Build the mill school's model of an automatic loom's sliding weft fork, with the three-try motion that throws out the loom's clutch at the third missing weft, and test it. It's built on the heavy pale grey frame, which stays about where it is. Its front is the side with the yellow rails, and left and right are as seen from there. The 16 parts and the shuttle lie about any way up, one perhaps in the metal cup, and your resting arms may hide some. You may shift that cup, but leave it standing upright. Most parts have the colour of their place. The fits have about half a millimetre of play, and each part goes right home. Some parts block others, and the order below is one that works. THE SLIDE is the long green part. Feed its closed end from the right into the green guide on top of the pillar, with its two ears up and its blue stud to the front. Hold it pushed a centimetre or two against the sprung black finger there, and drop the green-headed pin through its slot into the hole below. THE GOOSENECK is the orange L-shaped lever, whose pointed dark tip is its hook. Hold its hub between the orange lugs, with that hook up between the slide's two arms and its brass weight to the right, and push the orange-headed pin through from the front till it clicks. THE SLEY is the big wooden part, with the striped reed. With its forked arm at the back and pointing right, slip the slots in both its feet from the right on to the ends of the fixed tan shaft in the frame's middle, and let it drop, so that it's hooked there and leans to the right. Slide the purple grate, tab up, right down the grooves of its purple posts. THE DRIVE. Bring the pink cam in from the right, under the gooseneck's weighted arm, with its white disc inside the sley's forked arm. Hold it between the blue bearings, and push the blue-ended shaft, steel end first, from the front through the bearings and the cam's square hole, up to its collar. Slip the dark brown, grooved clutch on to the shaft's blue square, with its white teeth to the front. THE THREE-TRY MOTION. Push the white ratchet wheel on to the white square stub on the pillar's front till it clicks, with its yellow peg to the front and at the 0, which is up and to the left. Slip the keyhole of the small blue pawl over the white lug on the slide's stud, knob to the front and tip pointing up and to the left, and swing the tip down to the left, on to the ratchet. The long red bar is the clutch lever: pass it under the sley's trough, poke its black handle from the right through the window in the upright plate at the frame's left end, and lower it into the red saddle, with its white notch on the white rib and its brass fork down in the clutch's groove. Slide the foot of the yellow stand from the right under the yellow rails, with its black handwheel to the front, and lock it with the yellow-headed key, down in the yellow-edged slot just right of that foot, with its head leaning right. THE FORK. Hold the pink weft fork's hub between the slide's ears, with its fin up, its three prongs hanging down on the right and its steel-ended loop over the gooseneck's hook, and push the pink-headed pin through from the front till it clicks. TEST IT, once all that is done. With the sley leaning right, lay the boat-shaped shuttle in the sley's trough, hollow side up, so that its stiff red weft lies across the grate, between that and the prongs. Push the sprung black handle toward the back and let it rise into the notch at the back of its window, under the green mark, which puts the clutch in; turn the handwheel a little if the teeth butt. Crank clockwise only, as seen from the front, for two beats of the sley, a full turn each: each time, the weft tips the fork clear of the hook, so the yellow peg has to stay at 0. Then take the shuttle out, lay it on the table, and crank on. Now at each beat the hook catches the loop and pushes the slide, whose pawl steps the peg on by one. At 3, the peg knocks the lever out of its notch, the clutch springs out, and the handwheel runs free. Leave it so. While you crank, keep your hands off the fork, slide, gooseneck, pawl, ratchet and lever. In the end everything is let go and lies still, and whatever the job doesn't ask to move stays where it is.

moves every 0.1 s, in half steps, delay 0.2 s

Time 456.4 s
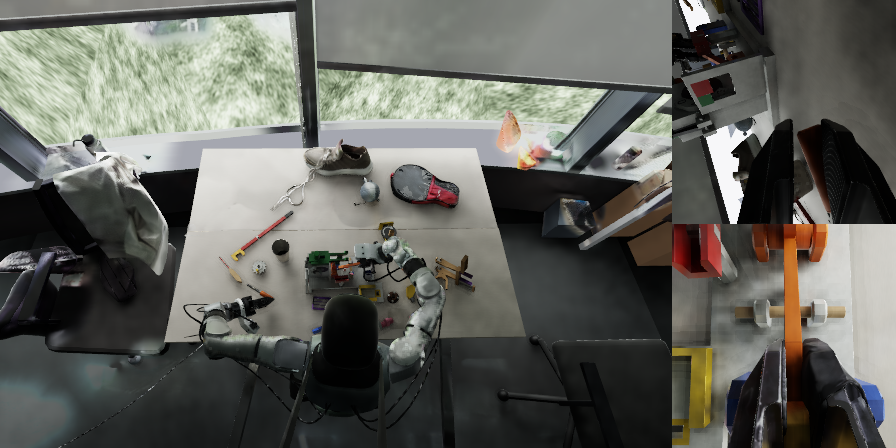C563 R525776353441581498494498600009e568722314 L455782321581545538450587502014e433726284

L502504500511496491490
L502506498511494491490
L500506496511494491490
L500506496513494489490
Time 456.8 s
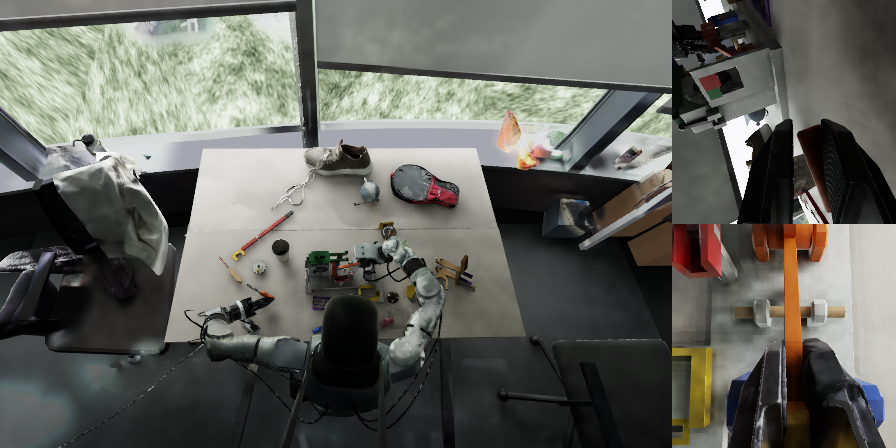C563 R525776353441581498494498600009e568722314 L455783322582538543455589507014e433729283

L500506496511494491490
L502508496511494491490
L500500500500500500490
L500500500500500500490
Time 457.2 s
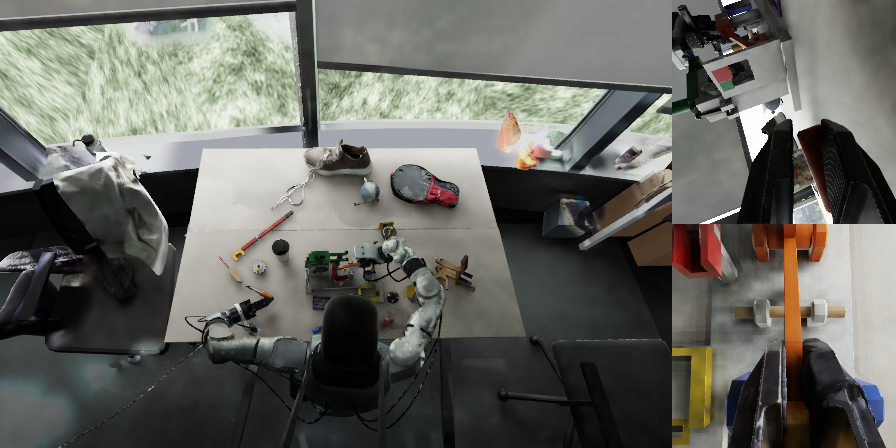C563 R525776353441581498494498600009e568722314 L455782322583528549461591514015e434732282

L504504496
L501504494
L501504494498500498514
L503506494498500498510
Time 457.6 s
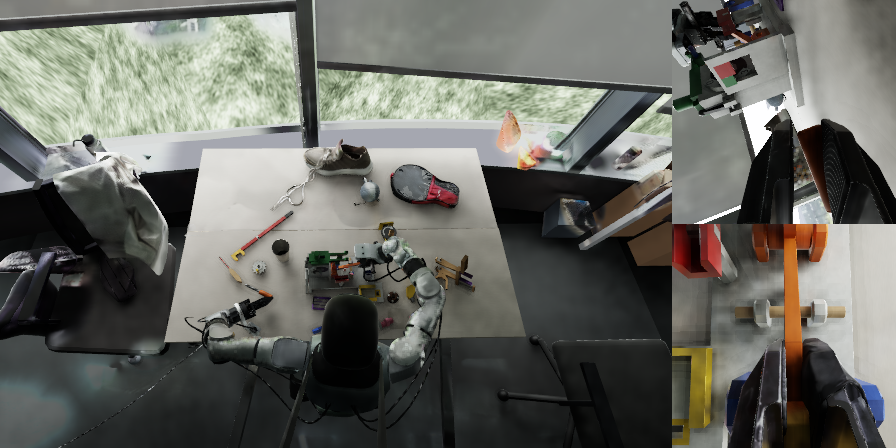C563 R525776353441581498494498600009e568722314 L454782322582528549460590515015e434732282

L503506494498500498507
L502504496
L502504496
L500502498
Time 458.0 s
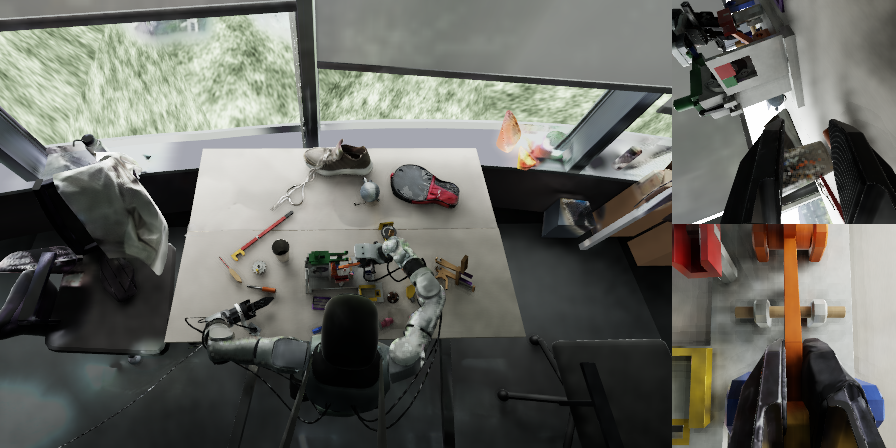C563 R525776353441581498494498600009e568722314 L455782322582528549460591515024e434732282

L500502498
hold
hold
hold
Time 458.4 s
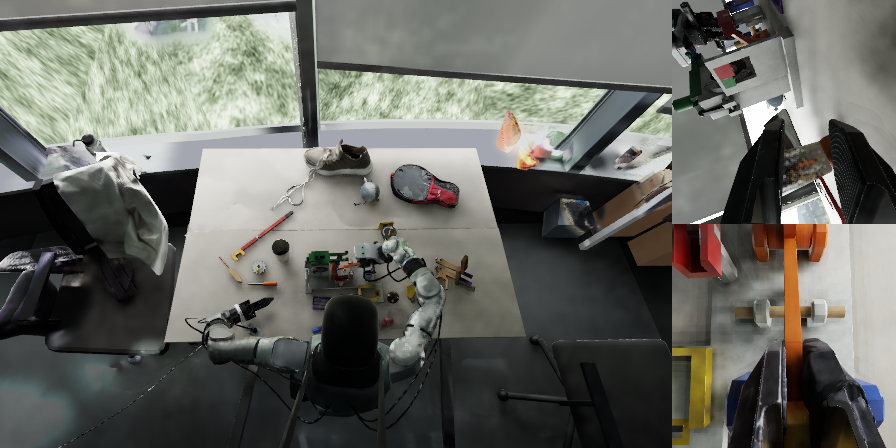C563 R525776353441581498494498600009e568722314 L454782322582528549461591514024e434733282

hold
hold
hold
hold
